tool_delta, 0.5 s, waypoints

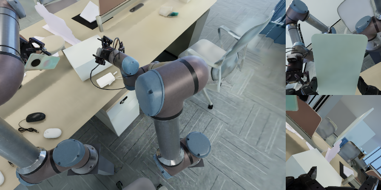R -264 607 678, -70 23 68, 38 -68 63, 88. L -480 567 523, 79 52 -33, -61 61 -50, 84. Camera 928, 0 86 51, 100 0 0

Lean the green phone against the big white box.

R659364532475512510500 L500500500500500500460
